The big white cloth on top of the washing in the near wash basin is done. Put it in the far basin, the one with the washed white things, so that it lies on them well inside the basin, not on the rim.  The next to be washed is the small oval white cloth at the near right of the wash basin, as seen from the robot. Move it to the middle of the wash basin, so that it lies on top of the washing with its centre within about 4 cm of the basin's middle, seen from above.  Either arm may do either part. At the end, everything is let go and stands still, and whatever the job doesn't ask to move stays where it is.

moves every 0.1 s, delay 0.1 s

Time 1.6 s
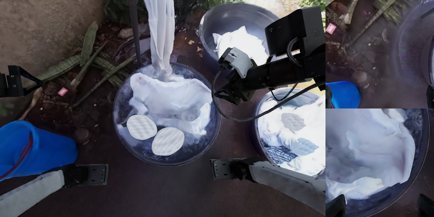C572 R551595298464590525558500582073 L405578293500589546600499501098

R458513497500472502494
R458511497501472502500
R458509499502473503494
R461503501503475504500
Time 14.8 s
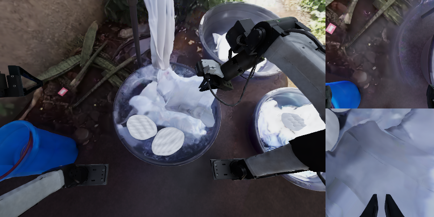C572 R540609303446583485487509599010 L405578293500589546600499501098

R491474498506499511492
R491474498506499511492
R492477498505499510492
R493483499503499508492
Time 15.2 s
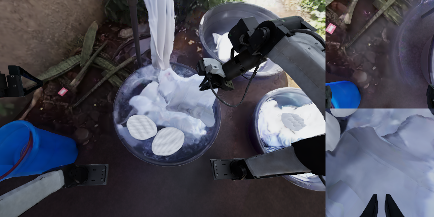C572 R539606303443581488486505599010 L405578293500589546600499501098

R494491500501499505492
R496495501500500503492
R498497501
R499497502
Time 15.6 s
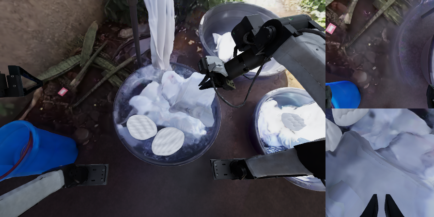C572 R538603302439578488485503599009 L405578293500589546600499501098

R500498502
R500498502
R500499502
hold
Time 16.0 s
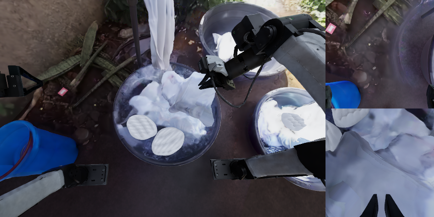C572 R537603302438578489485502599009 L405578293500589546600499501098

hold
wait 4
R504498500500503500492
R508495500501506501492
R516488499502512502492
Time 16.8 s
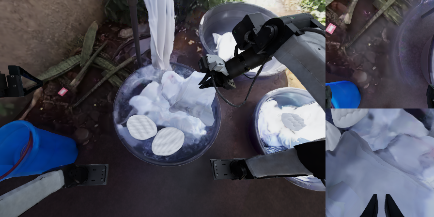C572 R538602303438578490486502599009 L405578293500589546600499501098

R522483495503517503492
R527480492502522505492
R529481491500524505492
R529482491499525506492
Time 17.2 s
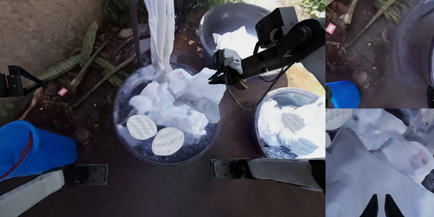C572 R545595304435576508504493600009 L405578293500589546600499501098

R528484492498525507492
R530483497498526507492
R532482501499526507492
R532484508499523506492
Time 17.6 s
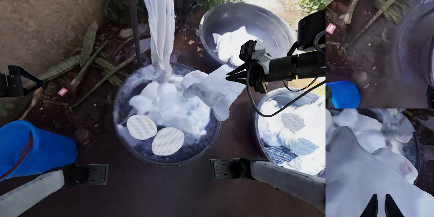C572 R556586304436571530531488594009 L405578293500589546600499501098

R532486512499521505492
R528488515499518504492
R529482519501517503492
R531480522502517503492
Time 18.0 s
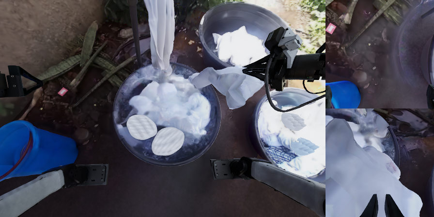C572 R567581307441567544551489585009 L405578293500589546600499501098

R534481525502517503492
R523490519501512502492
R522492521501512502492
R525491524502513502492
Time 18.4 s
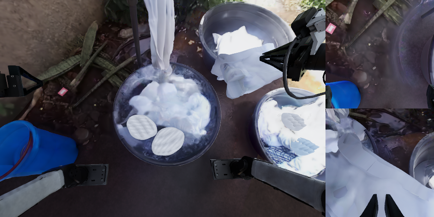C572 R576574313447564555564487576009 L405578293500589546600499501098

R532489530502516502492
R533493533501517501492
R533496535501517501492
R534499537501518500492
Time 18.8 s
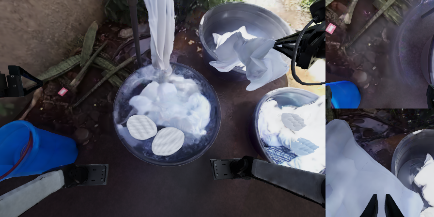C572 R585570322454560565574485566009 L405578293500589546600499501098

R526502526500514500492
R526503527500514500492
R529501531501515500492
R532501537502516500492
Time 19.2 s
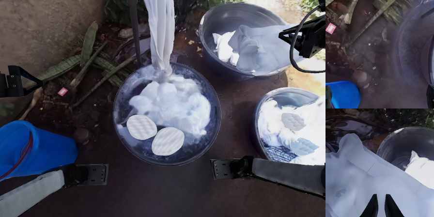C572 R592569331462558572581484556009 L405578293500589546600499501098

R526504528500514500492
R526504528500514500492
R530500532502515499492
R535498538503517499492
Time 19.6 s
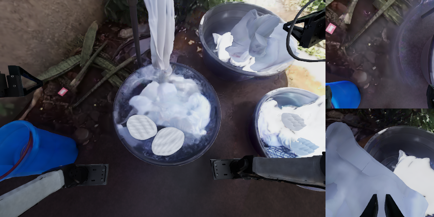C572 R599570341470556577587483546009 L405578293500589546600499501098

R529502528501515499492
R530506529501515499492
R532505532503516498492
R535504538505516498492
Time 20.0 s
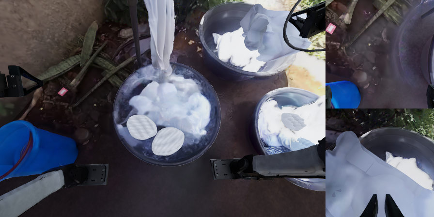C572 R607570351479553582591481536009 L405578293500589546600499501098

R528506527502514499492
R527509527502513499492
R529507531504513498492
R533508537506513497492
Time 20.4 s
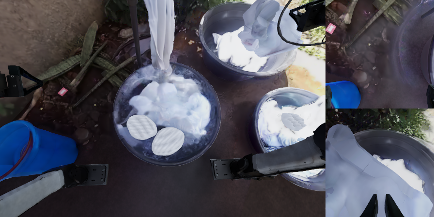C572 R613573360487550585594480527009 L405578293500589546600499501098

R528509527503512498492
R528513527502512498492
R531510530505513497492
R533509536507513496492
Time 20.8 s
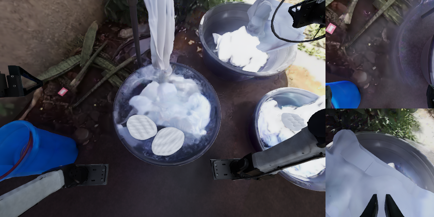C572 R620576370493547588596478519009 L405578293500589546600499501098

R527510526504511498492
R526514526503511498492
R528514528505511497492
R531514533506511496492
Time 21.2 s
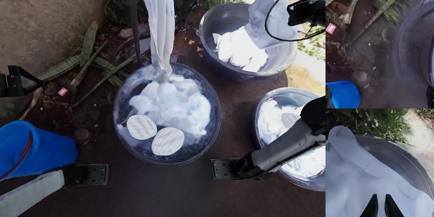C572 R626581379499543591596475512009 L405578293500589546600499501098

R525514523504510498492
R525518522504510498492
R526519524505510497492
R528523528506509497492
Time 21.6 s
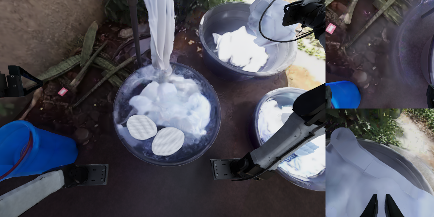C572 R631587388504538592596473507009 L405578293500589546600499501098

R524521521503508498492
R522524520503508498492
R523521522505508497492
R524522525506508497492
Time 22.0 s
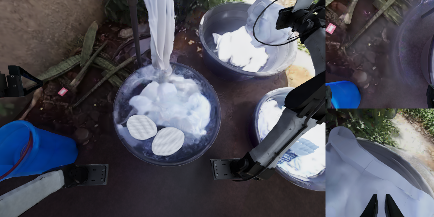C572 R636596395507535594596471504009 L405578293500589546600499501098

R521533517502508499492
R519541508499508500492
R516533503498508500492
R511536492495507502492
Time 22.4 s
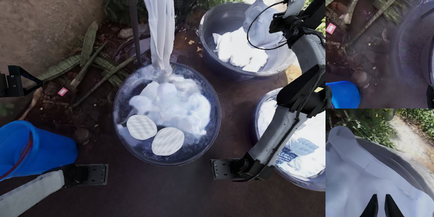C572 R639605401508532594595470502009 L405578293500589546600499501098

R505544483491506504492
R501550476488506505492
R500534472489506505492
R502529470489507504492
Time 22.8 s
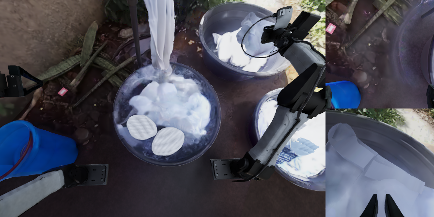C572 R637620397505541591597475506009 L405578293500589546600499501098

R502532469488507505492
R500527469487506505492
R501522469486506505492
R501521472487506505492
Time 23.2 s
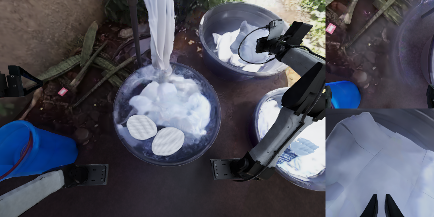C572 R634631389503554584598482508009 L405578293500589546600499501098

R504515479491506503492
R506514480491507503492
R506513479490507503492
R506512478490507502492
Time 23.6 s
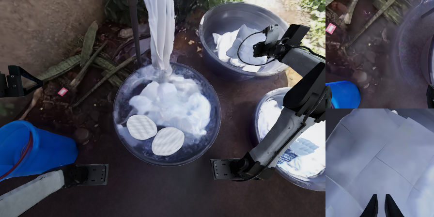C572 R632636384499562578599489510009 L405578293500589546600499501098

R508510481492507501492
R508506483493506500492
R509502485495506500492
R509501486495506500492
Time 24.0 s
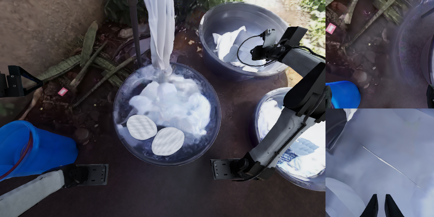C572 R631640380497568573599493511009 L405578293500589546600499501098

R508500486495506500492
R507500485495506500492
R507498487496506500492
R508497488497505499492
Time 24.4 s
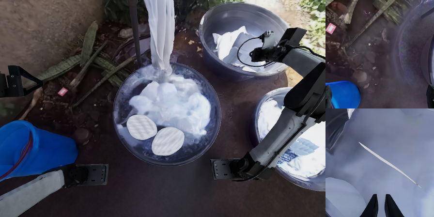C572 R630642378496572570599496510009 L405578293500589546600499501098

R508496490498505498492
R508495491498505498492
R508495492498505498492
R508494492499505498492
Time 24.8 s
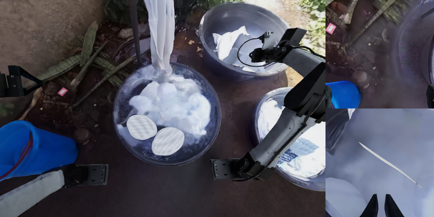C572 R630643377495573568599497510009 L405578293500589545600499501098

R508493494500505498492
R508494494500505498492
R507496497500504498492
R505499498499503498492
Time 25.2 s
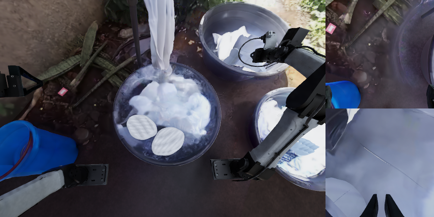C572 R631641375497573568600497508009 L405578293500589545600499501098

R504502499
R503503499
R502503499
R502503499
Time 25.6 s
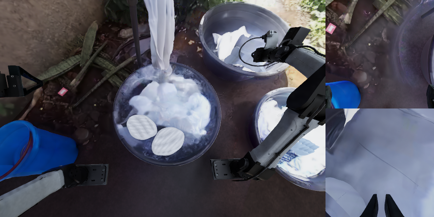C572 R631641375498573569600496506009 L405578293500589545600499501098

R502503499
R502503499
R502503499
R501503499
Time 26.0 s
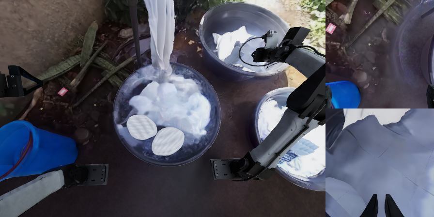C572 R632641375499573569600496506009 L405578293500589545600499501098

R501503499
R501503499
R501502499
R501502499
R501502499
R501502499
R501502499
R501502499
hold
R501501500500500500526
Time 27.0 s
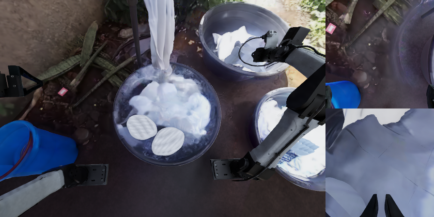C572 R632641375499573569600496506009 L405578293500589545600499501098

R501501500500500500526
R499498500501499500518
R491495503503496502500
R486488501503495503500
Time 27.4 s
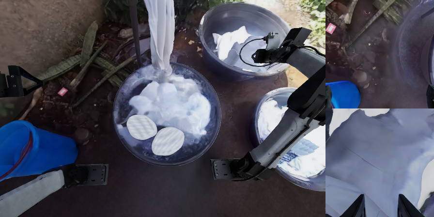C572 R635642374504575566600493502034 L405578293500589545600499501098

R485482497503495503500
R482467489503492504500
R480455483503488504500
R478443477504482506500
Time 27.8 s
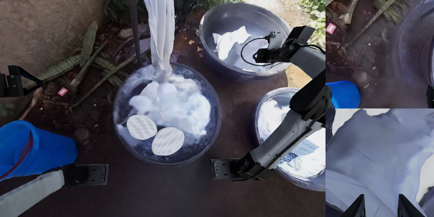C572 R635637370504576565600494502034 L405578293500589545600499501098

R474437474504476507500
R467441473505471506500
R462441477508467505500
R456449480510467503507
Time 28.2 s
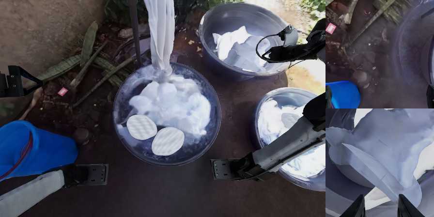C572 R631623357491580559599500516034 L405578293500589545600499501098

R454458482511469501507
R455468482509472501500
R451482477506473501507
R450491476504474501507
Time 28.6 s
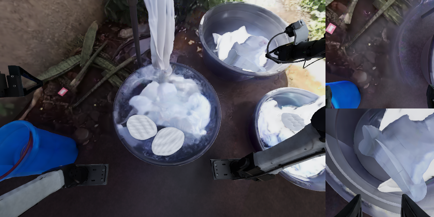C572 R623611349479579558593497537043 L405578293500589545600499501098

R448494474503474501500
R445492475503474501506
R444490475504474501506
R446490475504474501500
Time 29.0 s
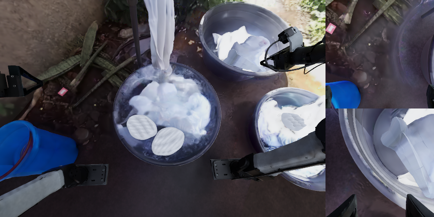C572 R613610338472582551585495553052 L405578293500589545600499501098

R447492474504474501506
R447493474503474501506
R447493473503475502500
R448494473503476502506
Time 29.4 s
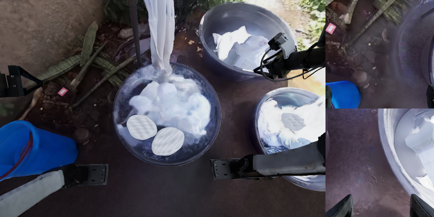C572 R602608329467584543572493569058 L405578293500589545600499501098

R449494472503476502506
R450495472502476502500
R450497473502477501500
R451500473501478501500
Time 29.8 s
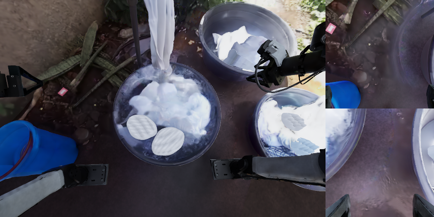C572 R590605319462586535558492581064 L405578293500589545600499501098

R451501472500478501500
R463502481500484502500
R463504482500485502500
R459506479499484502500
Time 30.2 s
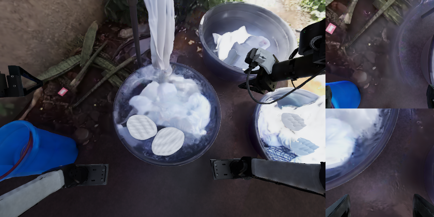C572 R579605311461587529543490590064 L405578293500589545600499501098

R452506474499481502500
R462504480499485503500
R462505479499486503500
R458507476498485502500
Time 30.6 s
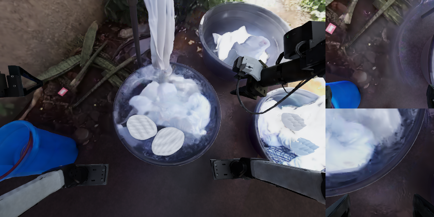C572 R570606305460589523531490595064 L405578293500589545600499501098

R452508472498483502500
R463506479498487503500
R464506479497488503500
R460507477496487502500
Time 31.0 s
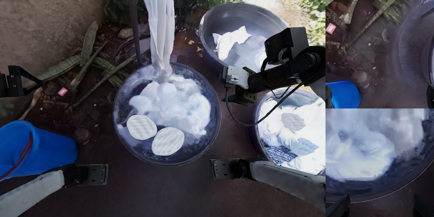C572 R560607299461590516517489598064 L405578293500589545600499501098

R453508472496485502500
R464507477496489503500
R464507477496490502500
R461507475496488502500
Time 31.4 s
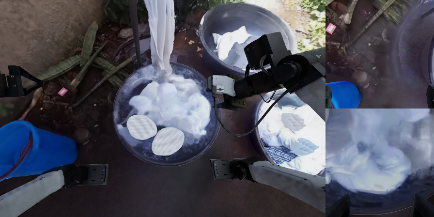C572 R550608293462592510504491599064 L405578293500589545600499501098

R454508470495486501500
R465507477496490502500
R465508477495490502500
R462509475495489501500
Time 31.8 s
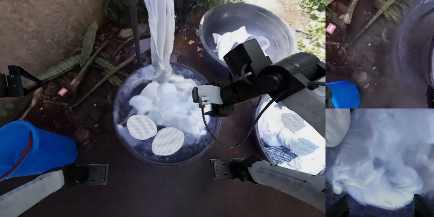C572 R540609286464593505491491599064 L405578293500589545600499501098

R455510470494486500500
R464510478494490501500
R463508480495490501500
R459505478495488501500
